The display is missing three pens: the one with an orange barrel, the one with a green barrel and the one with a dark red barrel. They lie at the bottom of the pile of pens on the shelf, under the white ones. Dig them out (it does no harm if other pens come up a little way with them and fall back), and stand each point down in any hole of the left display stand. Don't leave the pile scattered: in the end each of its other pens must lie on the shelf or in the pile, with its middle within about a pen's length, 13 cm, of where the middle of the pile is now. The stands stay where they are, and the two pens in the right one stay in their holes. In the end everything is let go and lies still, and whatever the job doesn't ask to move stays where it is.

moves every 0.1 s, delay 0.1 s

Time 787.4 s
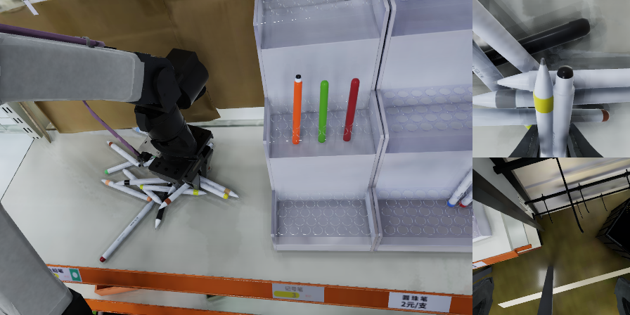C554 R602563267514590541592503462090 L455633333507600495547501588018

hold
L501499501
L501499501
L501499501500500500514
L501499501500500500514
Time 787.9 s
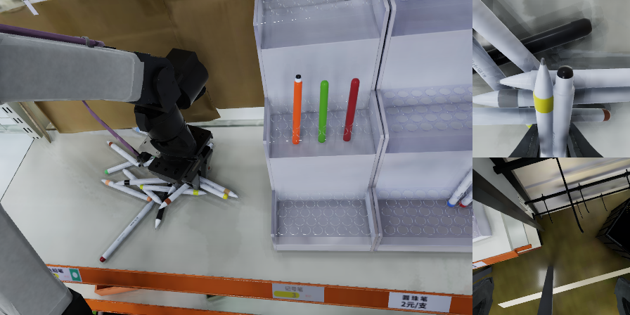C554 R602563267514590541592503462090 L455633333507600495547501588020

L501499501500500500509
L501499502
L501500502
hold
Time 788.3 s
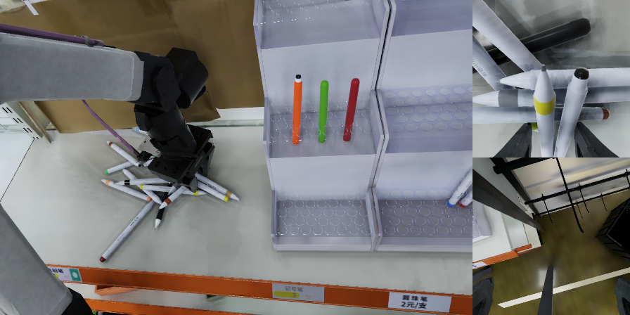C554 R602563267514590541592503462090 L455633333507600495547501588031

L501492500
L501483500
L499470502501500499500
L497462502502499499500
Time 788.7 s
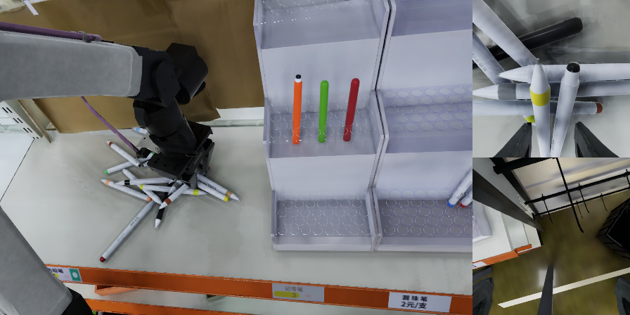C554 R602563267514590541592503462090 L455630334507600495547501588031

L487471512508498497500
L477484521513498496500
L479497517511499497500
L479504522514500496500
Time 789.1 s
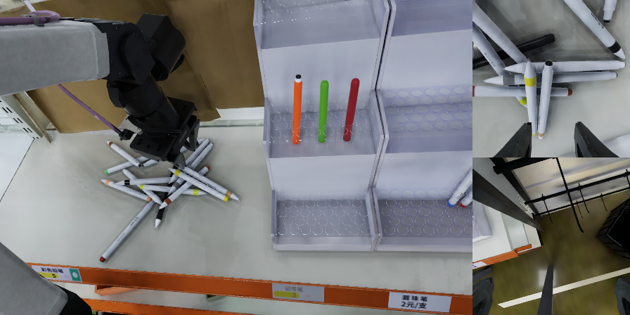C554 R602563267514590541592503462090 L453620338510599504545492589031

L481506530518501494500
L486504527517501495500
L486501532518501494500
L490499532519502494500
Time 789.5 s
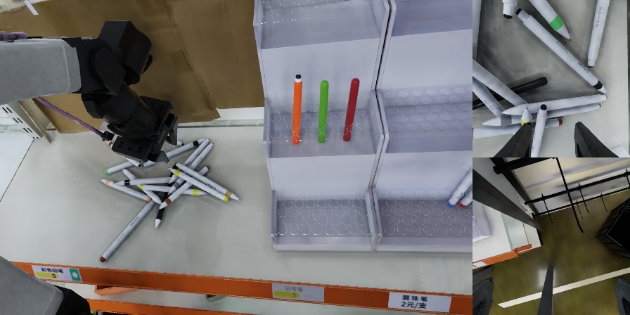C554 R602563267514590541592503462090 L443622344513598517540479589031

L490500530518502494500
L493500523514501495500
L497500522513502495500
L500500521512503495500
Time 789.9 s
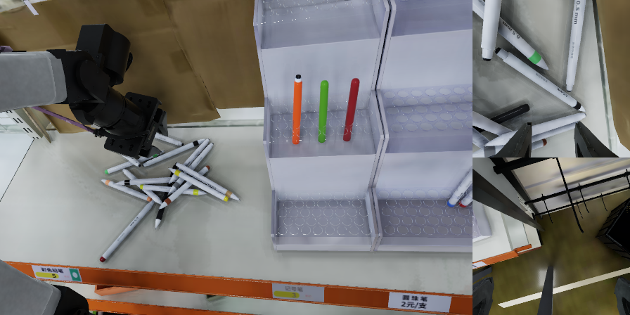C554 R602563267514590541592503462090 L439622350516594529539467586031

L498501519511502496500
L498501518510502496500
L499502516509502496500
L501503512507502497500
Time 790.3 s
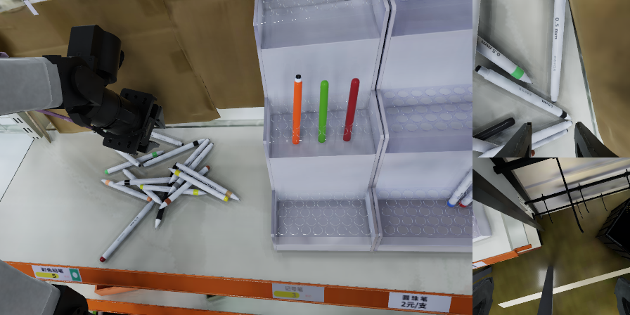C554 R602563267514590541592503462090 L437622354518591536538460583031

L503505511505502498489
L504508510503502498489
L504510510502502498493
L504510509502502498500
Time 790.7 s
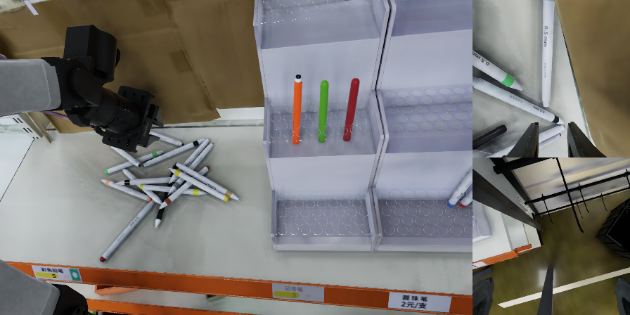C554 R602563267514590541592503462090 L437622356519590539537457582020

L504507508503502498500
L503504508503502498500
L503504507503502499500
L503504506502502499500
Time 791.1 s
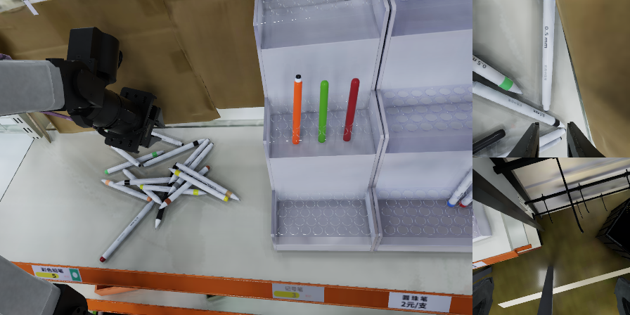C554 R602563267514590541592503462090 L437624356519590539537457582019

L503504506502502499500
L503504505
L502503504
L501501502
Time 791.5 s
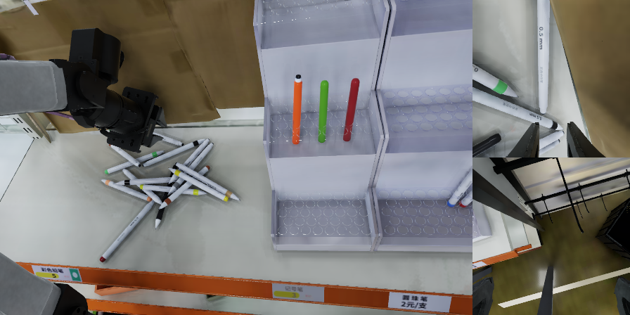C554 R602563267514590541592503462090 L437624358520590540538455581019

hold
hold
L499501498
L499501498
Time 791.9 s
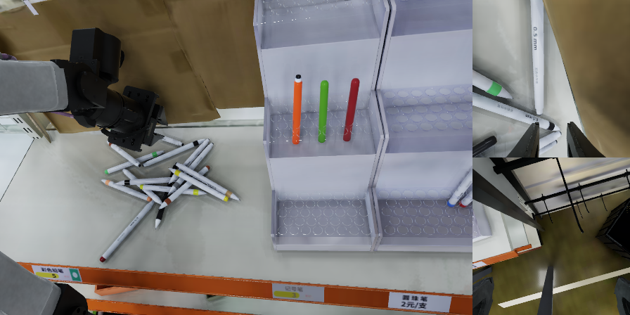C554 R602563267514590541592503462090 L438624358521589541538455580019

L499501498
L500501498
L500501498
L500501498
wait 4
L500502500500499502500
L500503501500498504500
L500505501501497507500
L499507503501495510500
L499510504501493513500
L498511506502491516500
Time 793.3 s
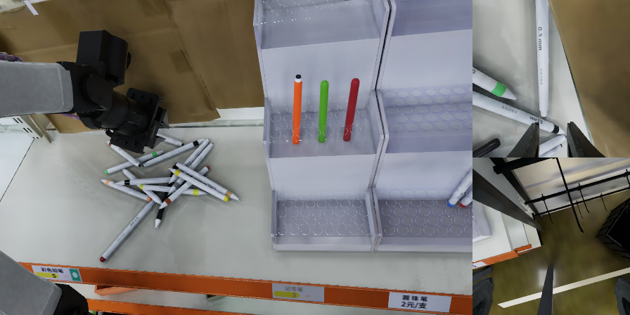C554 R602563267514590541592503462090 L438626358515590540540457581019

L496510508503490517500
L495508510504489518500
L493507511504489516500
L493505512505490514500
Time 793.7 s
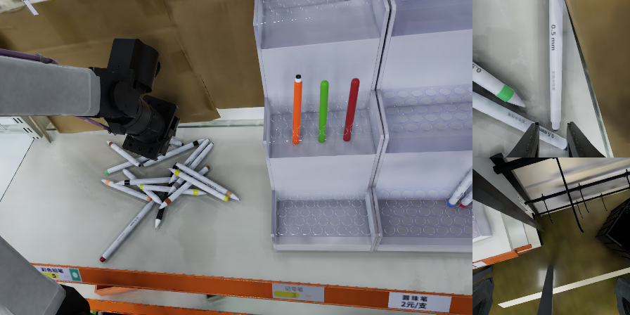C554 R602563267514590541592503462090 L439631357499592539543465583019

L494502513505492510494
L495501513506494506494
L497500512505496504500
L499501511504497502500
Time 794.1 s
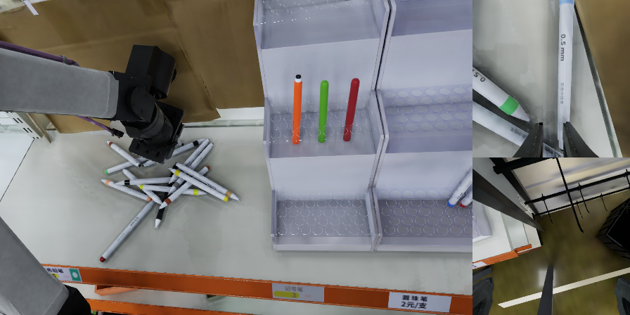C554 R602563267514590541592503462090 L438634358489591540542468585014

L499504508503497502500
L500504507503497502500
L500503506503497502500
L500502504502498502500
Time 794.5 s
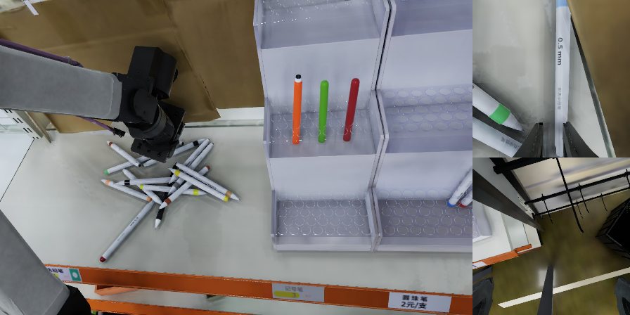C554 R602563267514590541592503462090 L438635359488590542541466585014

L499503502
L499503501
L499503501
L499502500
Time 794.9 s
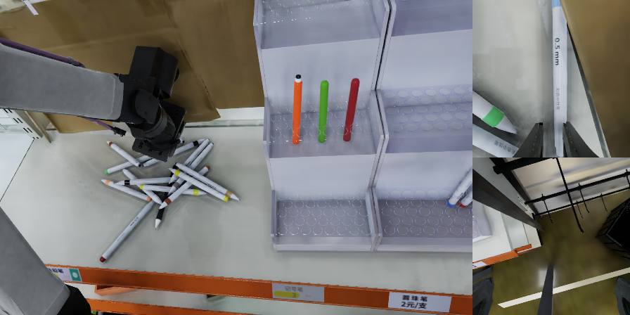C554 R602563267514590541592503462090 L438635360487589543541465584014

L499502499
L499502499
L499502499
L499502498
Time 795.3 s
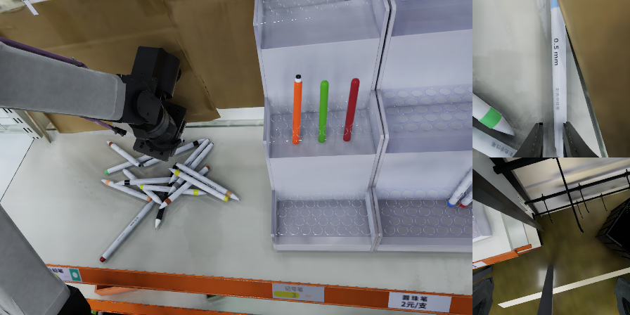C554 R602563267514590541592503462090 L438635361486589544540464584014

L500502499
L500502499
L500501499
L500502498
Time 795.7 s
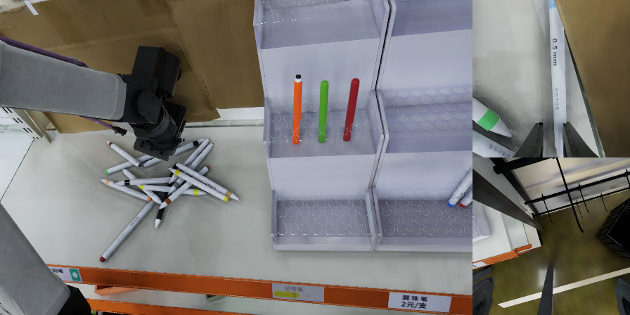C554 R602563267514590541592503462090 L438635361486588544540464584014

L500502497
L501500498
L501498498499499500500
L503497500501498501500
L505497501502497503500
L505499502502497503500
